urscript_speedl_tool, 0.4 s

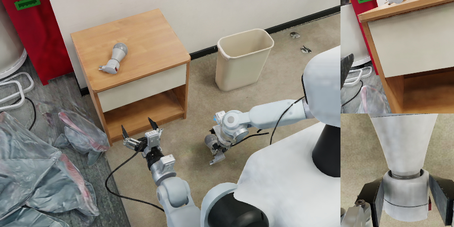R 222 1329 694, -7 99 7, 91 4 40, 44. L -119 985 643, -46 -2 89, 87 20 45, 101. Camera 1393, 0 82 57, 100 -1 0

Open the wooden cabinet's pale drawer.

speedl(in_tool([0.040, -0.034, -0.130, 0.08, 0.30, -0.34]), a=5) # right
rq_move(255) # right
speedl(in_tool([0.004, 0.019, 0.028, 0.02, 0.12, 0.33]), a=5) # left
rq_move(0) # left
